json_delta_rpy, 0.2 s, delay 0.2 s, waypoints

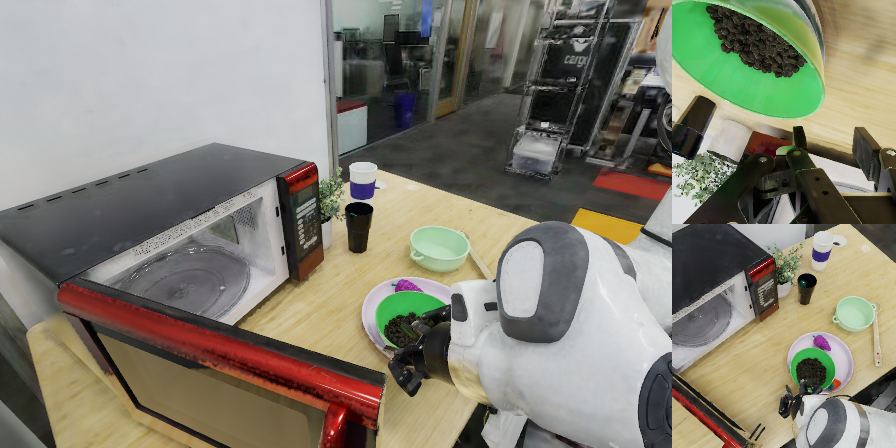R 391 240 114, 66 -34 -67, 13 93 -34, 40. Camera 273 581 554, 50 -69 -53, -81 -58 0

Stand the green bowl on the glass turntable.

{"arm": {"position": {"x": 16.1, "y": -18.6, "z": -41.1}, "rotation": {"roll": 0.3, "pitch": -0.6, "yaw": -0.6}, "grip": 0.46}}
